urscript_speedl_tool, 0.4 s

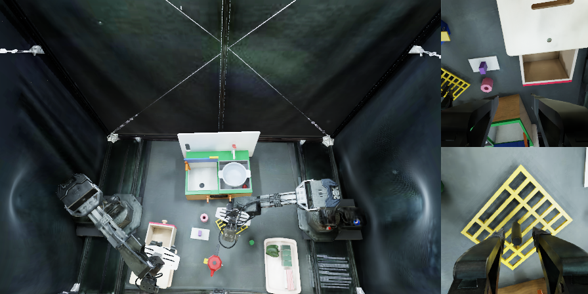R 74 1189 187, -5 98 -19, -97 0 25, 31. L -183 1025 78, 9 94 33, -97 0 26, 38. Camera 1239, 2 90 44, 100 -2 0

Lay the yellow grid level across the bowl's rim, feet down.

speedl(in_tool([0.000, 0.000, 0.000, 0.00, 0.00, -0.01]), a=5) # right
rq_move(255) # right
speedl(in_tool([0.000, 0.000, 0.000, 0.00, 0.00, 0.00]), a=5) # left
rq_move(112) # left
